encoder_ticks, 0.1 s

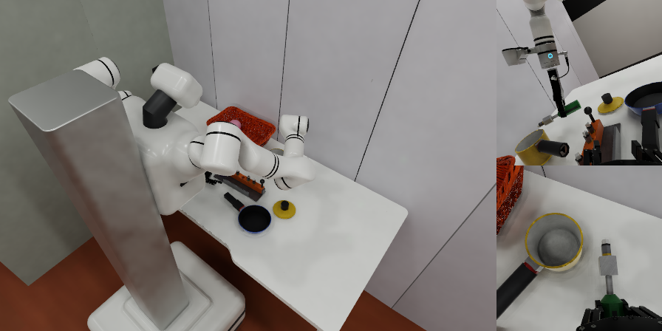R joints 41 99 -105 -73 -138 -80 186, 416 -199 61, 23 10 -97, 39 -92 0, 28. L joints 4 -112 -45 -48 26 -58 181, 225 7 72, 40 -90 -19, -85 -28 -45, 45. Camera -392 -618 1027, 55 43 -72, 62 -79 0
2511,3173,856,1218,472,1142,4160,28,2088,779,1535,1502,2349,1386,4107,45

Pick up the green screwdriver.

2549,3180,863,1249,470,1126,4198,0,2107,814,1541,1444,2348,1406,4081,47
